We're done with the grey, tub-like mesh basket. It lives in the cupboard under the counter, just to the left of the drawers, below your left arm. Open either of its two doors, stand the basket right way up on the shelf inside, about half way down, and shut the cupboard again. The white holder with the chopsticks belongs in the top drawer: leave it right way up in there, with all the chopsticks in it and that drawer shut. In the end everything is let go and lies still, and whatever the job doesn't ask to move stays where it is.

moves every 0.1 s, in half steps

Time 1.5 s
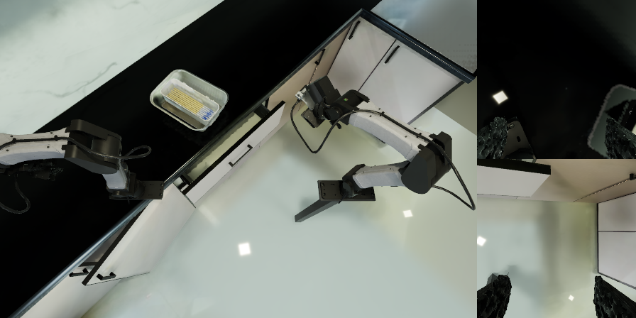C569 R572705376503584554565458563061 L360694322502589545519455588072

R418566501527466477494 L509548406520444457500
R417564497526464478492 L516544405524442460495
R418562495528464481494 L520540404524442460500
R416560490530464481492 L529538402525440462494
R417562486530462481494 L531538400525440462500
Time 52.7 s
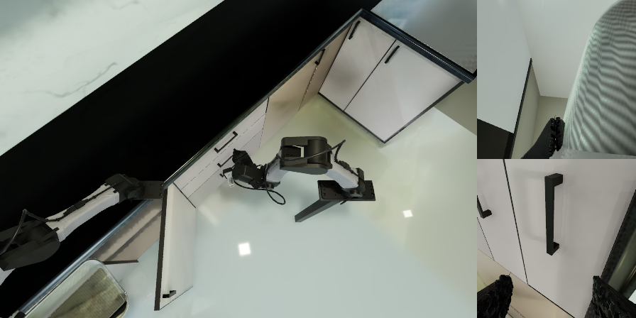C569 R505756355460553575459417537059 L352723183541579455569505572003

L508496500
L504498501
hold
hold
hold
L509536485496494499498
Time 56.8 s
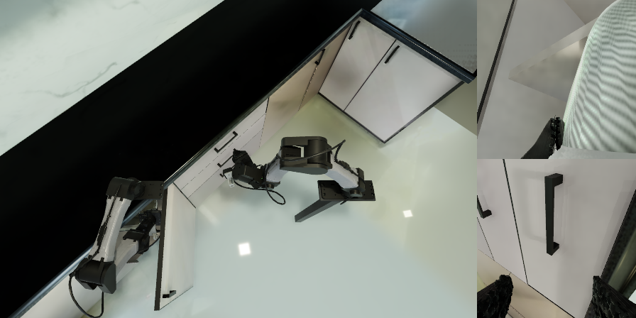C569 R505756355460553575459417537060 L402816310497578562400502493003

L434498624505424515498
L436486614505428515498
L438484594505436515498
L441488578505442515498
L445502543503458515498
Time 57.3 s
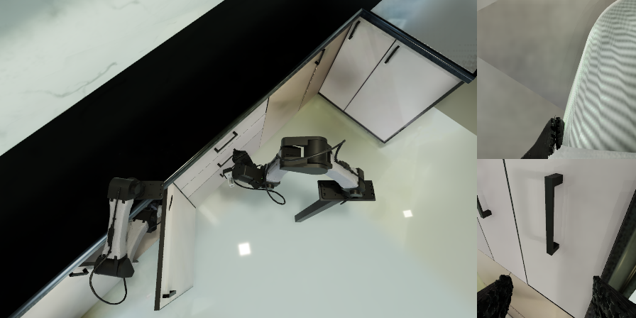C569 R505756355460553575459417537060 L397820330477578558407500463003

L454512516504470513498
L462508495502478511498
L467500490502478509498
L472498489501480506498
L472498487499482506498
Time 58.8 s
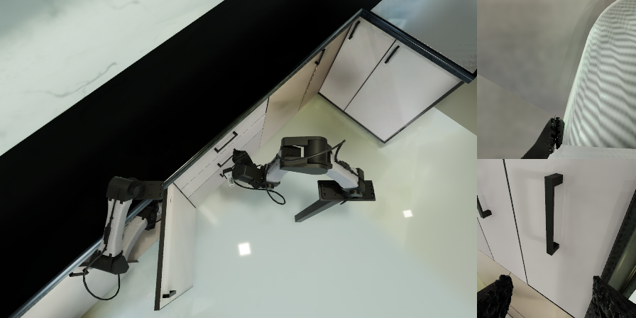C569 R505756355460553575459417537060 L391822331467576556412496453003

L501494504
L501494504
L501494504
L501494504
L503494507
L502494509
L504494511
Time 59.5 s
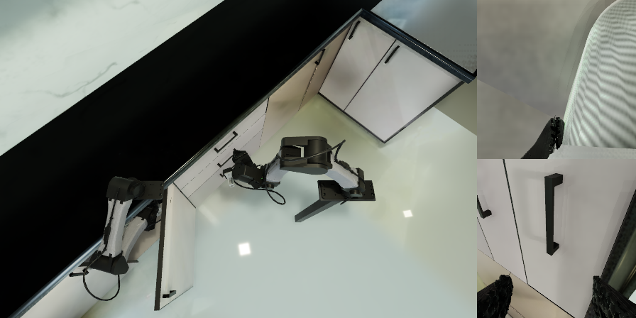C569 R505756355460553575459417537060 L391822329466577555412495453003

L504494513
L504494513
L504494513
L504494511
L504498511
L504504509
L507508507
L507514507
L507518503
L508524500
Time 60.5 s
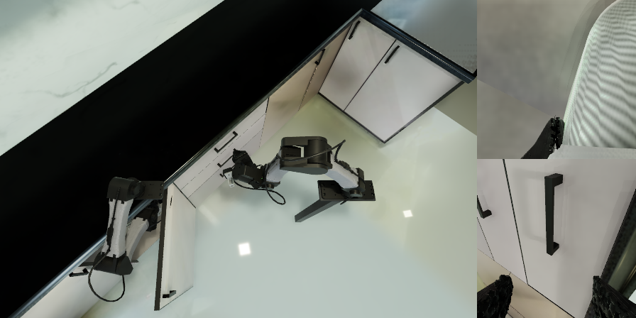C569 R505756355460553575459417537060 L391822329465576555412495452003

L508522500
L500500500500500500498
L500500500500500500498
hold
hold
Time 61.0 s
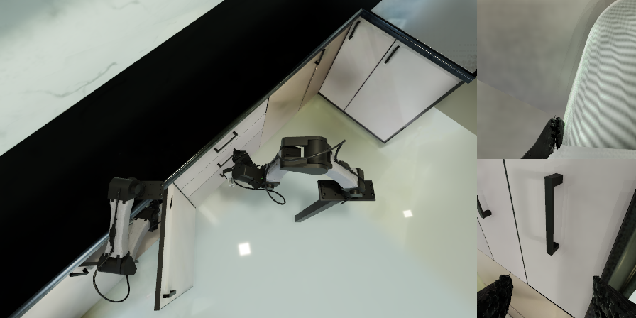C569 R505756355460553575459417537060 L391822329464575556413494452003

hold
L500502500500498500528
L500504500500498500528
L500504500500500500519
L502504502
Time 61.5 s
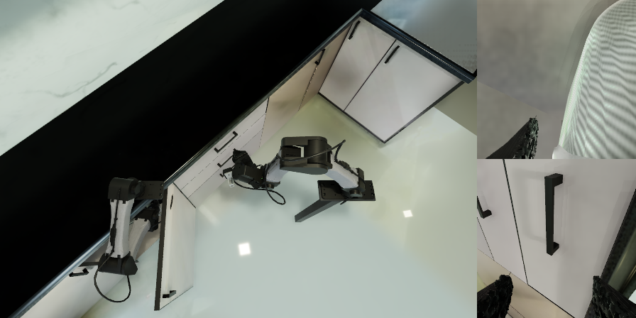C569 R505756355460553575459417537060 L390822329463575555413493452029

L508488491501502494500
L514470480502506490500
L527452466505512485500
L536446458508518479500
L541450445511516474500
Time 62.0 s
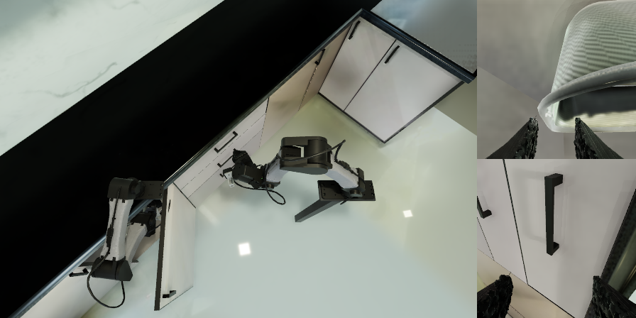C569 R505756355460553575459417537060 L392815322469577556411496455029

L544450441514512468500
L540452428513500462500
L536454417512490456500
L534444405508482447495
L532438392503478442495
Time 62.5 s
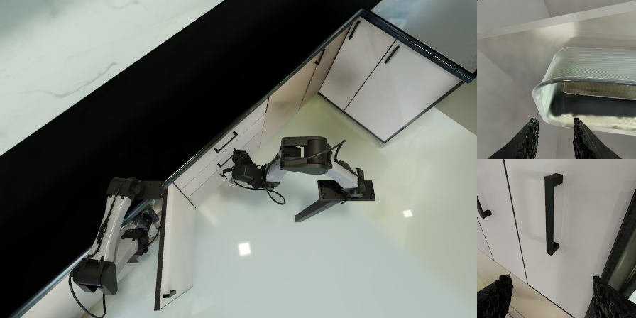C569 R505756355460553575459417537060 L395806302481581555413511453027

L531426378494476434489
L530418371489474427491
L533408376484472424488
L537400379478468421492
L545390390475468418487
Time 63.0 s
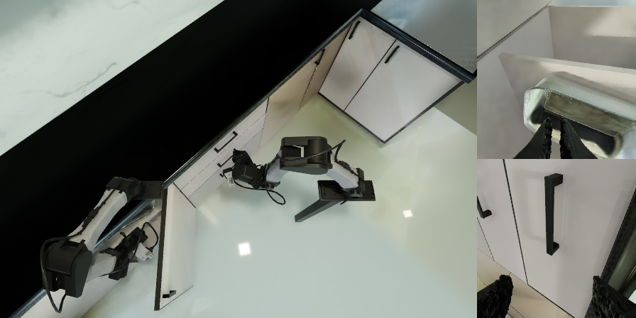C569 R505756355460553575459417537060 L396790276504591542429532438005

L550384395471468417492
L558380399466468418500
L564376400462468420500
L573372404458468421500
L577366405456468421500
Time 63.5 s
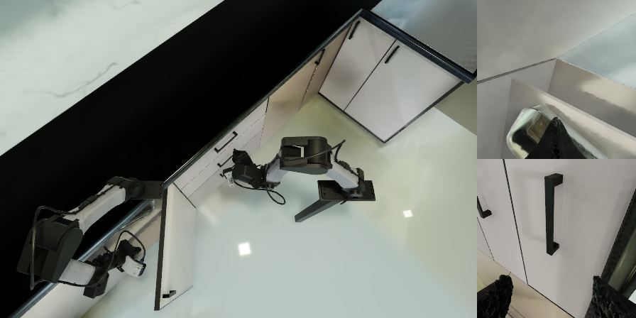C569 R505756355460553575459417537060 L402770259534590528457541419000

L583364406452470422500
L587364404449472423500
L597368406447472423500
L603372407445472423500
L615384408445470423500
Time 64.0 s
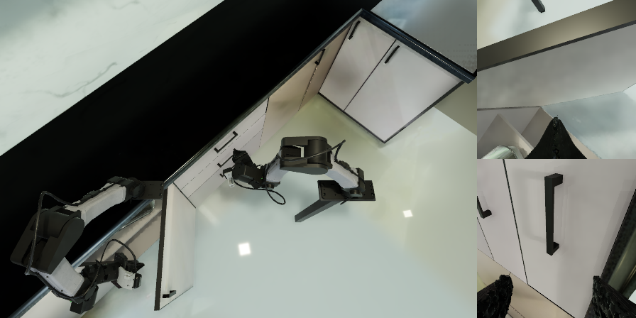C569 R505756355460553575459417537060 L415753244563576515487529405000

L625394409443470422500
L627442422450476430500
L628490438461484436500
L591510460477492451500
L554506459478498465500
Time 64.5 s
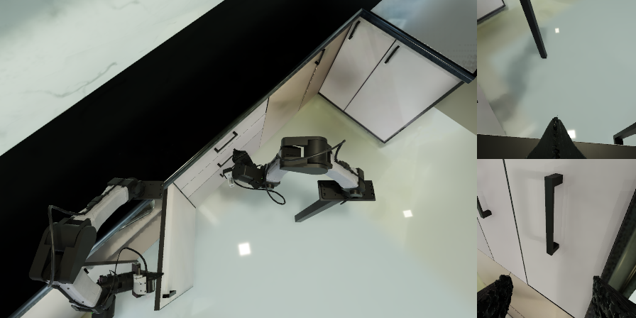C569 R505756355460553575459417537060 L434749238581557515508515401000

L525488454476504475500
L515484454477504479500
L512486459481504482500
L511486461483504483500
L510488467486504485500
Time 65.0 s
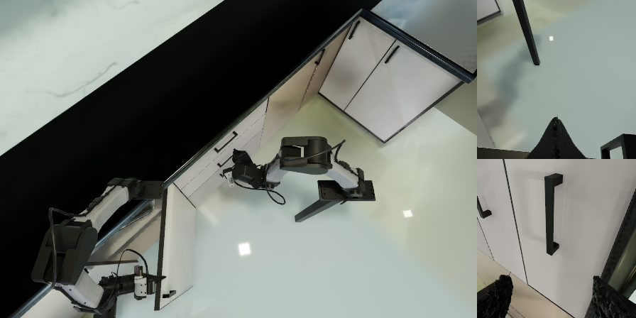C569 R505756355460553575459417537060 L436749234584553511508507401000

L506492477490504488500
L504494489495502493500
L503498494
hold
hold
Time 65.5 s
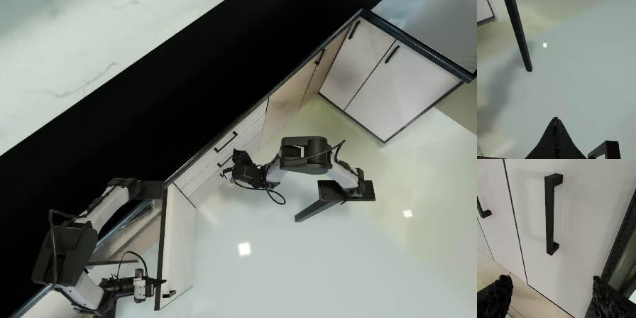C569 R505756355460553575459417537060 L437748232586550508508503400000

hold
hold
L500516500
L504530501
L506548501503500505500
L510556502
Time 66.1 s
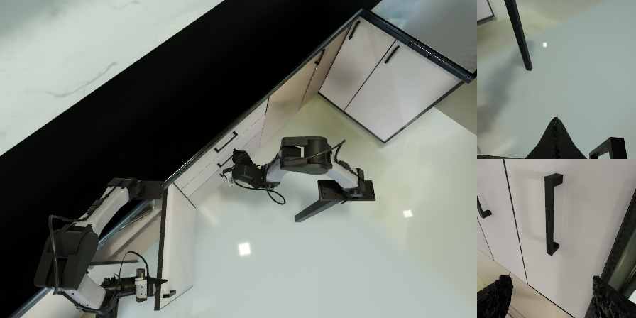C569 R505756355460553575459417537060 L438752232587549508507504400000

L494544501503502519500
L473542501502504535500
L449546503501506557500
L426548502500506573500
L406552503505508593500
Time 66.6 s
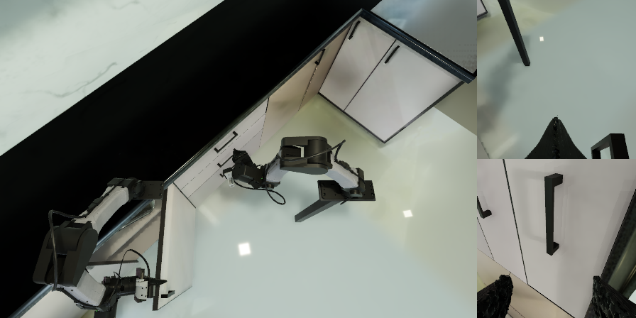C569 R505756355460553575459417537060 L435752231582557505501507400000

L391552506510514600500
L376552509515518605500
L367550514517522607500
L358548520521526608500
L350544529522528608500
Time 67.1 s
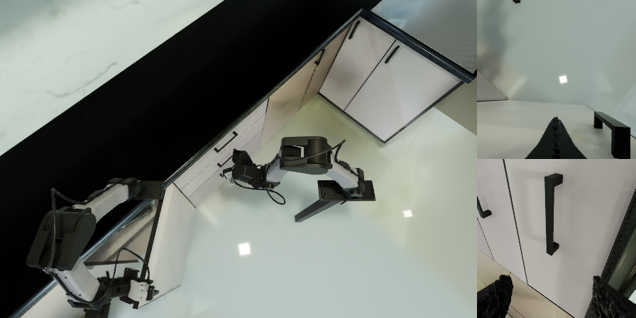C569 R505756355460553575459417537060 L421755231549587504487512402000

L345538534525530606500
L344528538528530603500
L354524540528530599500
L366524544531530593500
L375528548534532592500
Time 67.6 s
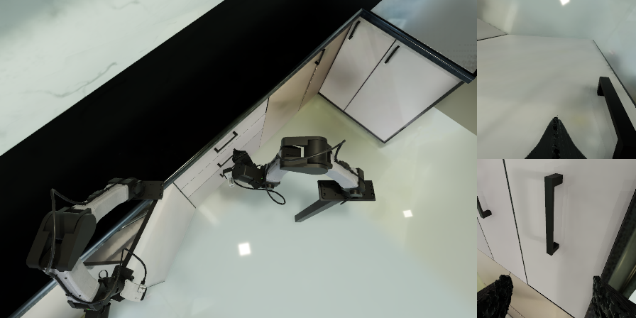C569 R505756355460553575459417537060 L400761235502599513465513407000

L378530554536530592500
L380526563538528591500
L382518565540526589500
L386510566539524587500
L390502567539522585500
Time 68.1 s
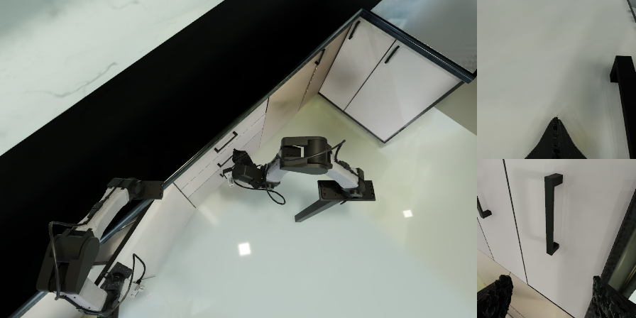C569 R505756355460553575459417537060 L385771242467587536444512418000

L390488575539520576500
L391478581540520569500
L400466577538516560500
L413460571537512554500
L430458560534504545500
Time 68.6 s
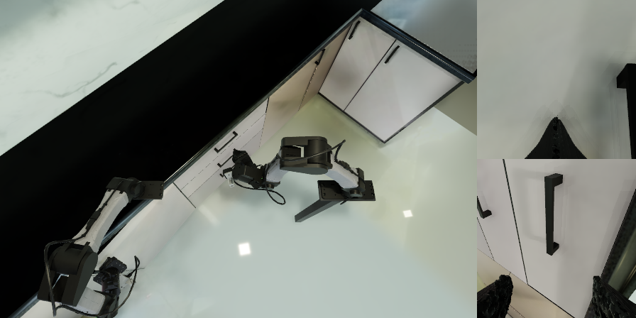C569 R505756355460553575459417537060 L372774251452568555429506430000

L441458552531500540500
L449460545528500534500
L451460542525498527500
L453460542522498522500
L456460541521498520500
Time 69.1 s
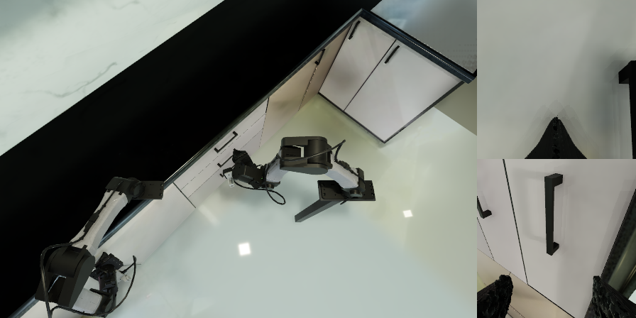C569 R505756355460553575459417537060 L367773256450560562424503435000

L458462541521498516500
L459462543520498514500
L466462538520494514500
L471464533520492514500
L478464529520488514500
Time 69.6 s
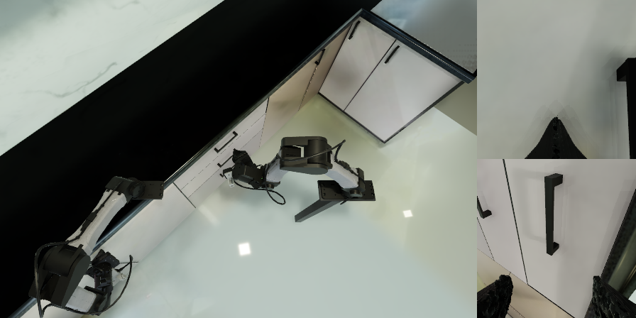C569 R505756355460553575459417537060 L364773258452560564421502439000

L479464527520488514500
L492456511520488514500
L507450495520488514500
L523436474518488512514
L537430456517486509507
L543420445512482500518
L543410443507478493512
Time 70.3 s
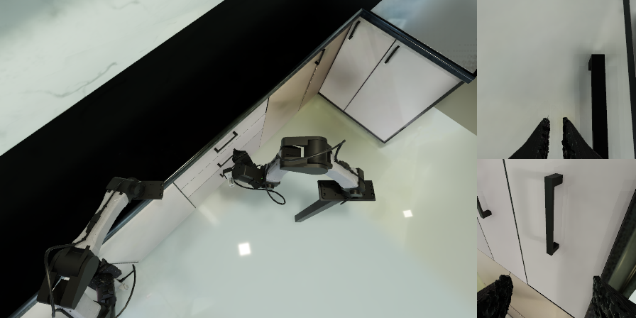C569 R505756355460553575459417537060 L370768247448560561424501435017

L541396434504476489528
L543380414497472485520
L526392428496478491510
L513412462501484496500
L500438502510490502500
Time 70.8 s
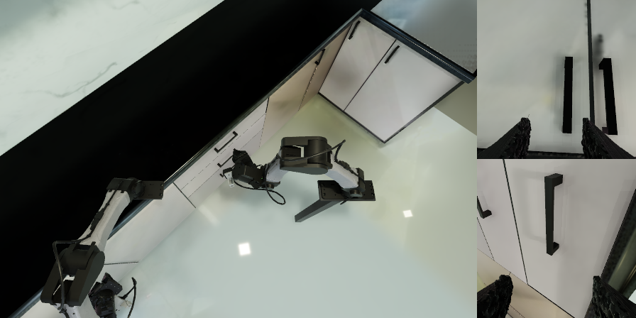C569 R505756355460553575459416537060 L377759233449569551431502428040

L495452515514490503500
L493454513511492504500
L494454511511492506500
L492458509509492508500
L491464504505494507500
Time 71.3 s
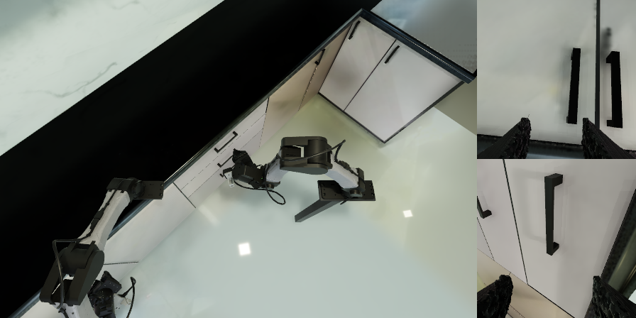C569 R505756355460553575459416537060 L377755235449567554432506427040

L489474502503494507500
L493488503503496505500
L495498503
L498504502
L500506500
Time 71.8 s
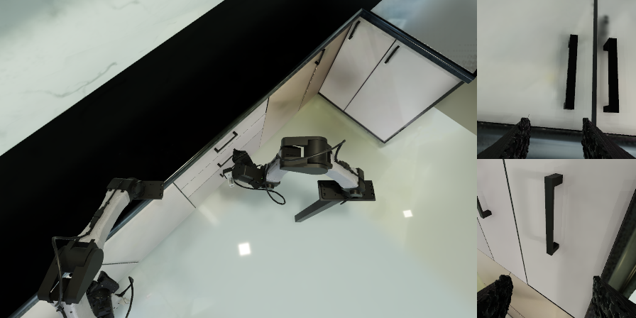C569 R505756355460553575459416537060 L375752235446565554433505426040

L500506500
L502506500
L502506500
L502506500
L502506500
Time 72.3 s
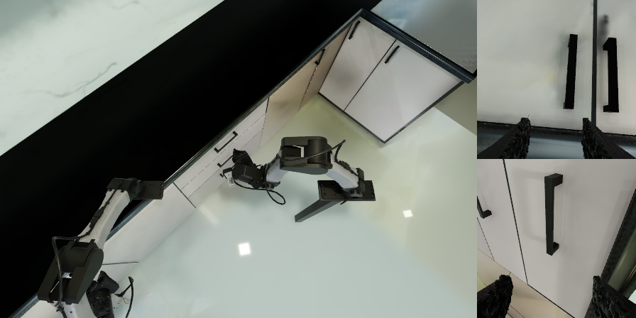C569 R505756355460553575459416537060 L375752235446565554433505426040

L502506500
L502506500
L502506500
L502506500
L502506500
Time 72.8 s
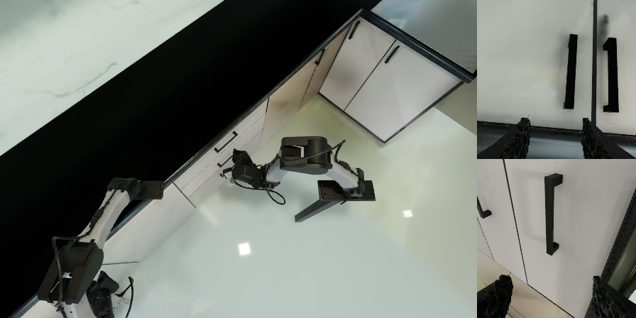C569 R505756355460553575459416537060 L375752235446565554433505426040

L502506500
L502504500
L500504500
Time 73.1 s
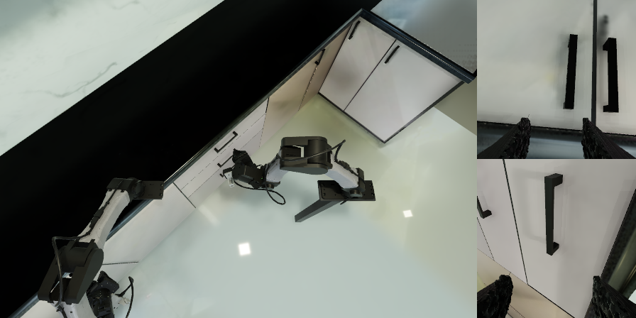C569 R505756355460553575459416537060 L375752235446565554433505426040

L500504500
L500504500
L500504500
L500504500
L500504500
L500504500
L500504500
done
